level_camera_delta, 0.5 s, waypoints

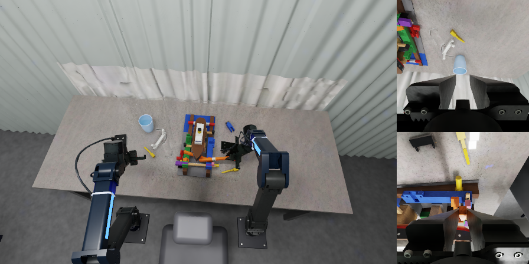R 148 1018 399, -54 84 -4, -9 -10 -99, 12. L -300 862 348, -5 82 57, -100 -1 -8, 24. Camera 1173, 0 88 47, 100 0 0

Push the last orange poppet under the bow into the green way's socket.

R462503509499501492488 L500500500500500500501
